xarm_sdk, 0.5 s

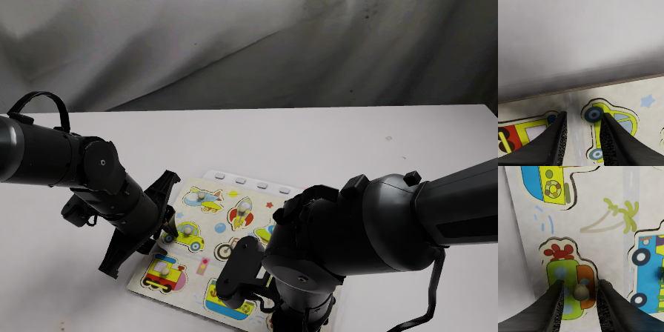R 207 -91 24, 15 -6 -99, 89 -43 16, 25. L 324 113 33, 21 -22 -95, 85 -45 29, 25. Camera 6 -37 477, 74 3 -67, 1 -100 -3
right.set_servo_cartesian([207.2, -91.2, 24.0, 170.6, -1.0, 64.4])
right.set_gripper_position(217)
left.set_servo_cartesian([324.0, 112.8, 33.1, 163.2, 5.1, 60.7])
left.set_gripper_position(217)

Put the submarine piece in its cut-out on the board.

right.set_servo_cartesian([193.3, -130.2, 84.5, 170.7, -1.0, 64.2])
right.set_gripper_position(218)
left.set_servo_cartesian([320.6, 141.4, 79.4, 163.1, 5.4, 61.0])
left.set_gripper_position(219)
